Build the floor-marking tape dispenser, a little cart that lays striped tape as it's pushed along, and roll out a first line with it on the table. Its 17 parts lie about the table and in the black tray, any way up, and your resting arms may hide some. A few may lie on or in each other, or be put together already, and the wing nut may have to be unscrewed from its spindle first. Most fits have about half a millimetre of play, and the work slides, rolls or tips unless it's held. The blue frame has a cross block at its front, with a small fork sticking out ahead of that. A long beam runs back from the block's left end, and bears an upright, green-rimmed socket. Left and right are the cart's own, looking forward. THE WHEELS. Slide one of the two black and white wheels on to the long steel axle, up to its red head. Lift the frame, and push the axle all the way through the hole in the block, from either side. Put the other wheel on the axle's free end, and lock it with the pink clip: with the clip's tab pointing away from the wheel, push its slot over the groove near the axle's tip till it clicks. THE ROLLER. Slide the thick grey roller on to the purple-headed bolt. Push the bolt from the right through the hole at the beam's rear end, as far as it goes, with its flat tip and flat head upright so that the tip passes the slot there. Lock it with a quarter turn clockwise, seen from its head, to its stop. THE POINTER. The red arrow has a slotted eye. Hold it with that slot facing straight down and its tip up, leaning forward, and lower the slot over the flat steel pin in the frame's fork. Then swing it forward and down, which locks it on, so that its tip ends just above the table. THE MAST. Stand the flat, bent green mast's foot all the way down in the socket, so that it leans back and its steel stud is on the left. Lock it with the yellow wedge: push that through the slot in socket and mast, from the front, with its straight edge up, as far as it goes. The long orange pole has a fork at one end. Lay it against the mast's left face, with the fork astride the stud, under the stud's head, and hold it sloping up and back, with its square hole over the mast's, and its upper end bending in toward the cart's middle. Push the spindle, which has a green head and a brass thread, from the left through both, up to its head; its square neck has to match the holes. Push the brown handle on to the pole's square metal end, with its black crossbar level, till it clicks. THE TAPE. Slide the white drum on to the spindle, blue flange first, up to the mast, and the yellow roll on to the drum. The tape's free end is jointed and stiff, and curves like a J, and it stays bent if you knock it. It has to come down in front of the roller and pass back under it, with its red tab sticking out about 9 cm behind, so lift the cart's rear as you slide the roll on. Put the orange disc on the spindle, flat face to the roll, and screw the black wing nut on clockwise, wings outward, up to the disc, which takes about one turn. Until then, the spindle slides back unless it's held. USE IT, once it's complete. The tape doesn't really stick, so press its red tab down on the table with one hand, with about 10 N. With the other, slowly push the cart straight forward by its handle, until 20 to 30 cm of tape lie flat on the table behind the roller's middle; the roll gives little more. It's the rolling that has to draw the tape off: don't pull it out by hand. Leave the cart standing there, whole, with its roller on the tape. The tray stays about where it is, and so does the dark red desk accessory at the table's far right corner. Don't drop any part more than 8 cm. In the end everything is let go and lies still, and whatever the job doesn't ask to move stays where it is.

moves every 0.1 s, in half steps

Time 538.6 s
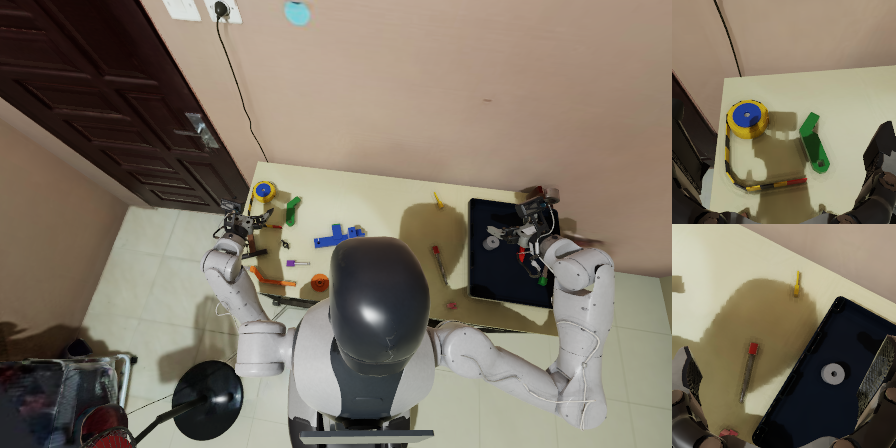C570 R623721337466559573592502540121e642714219 L429743359524523594597499475121e443773242

R490484478
R481468455500496498500
R479458443
R479458443502496498500
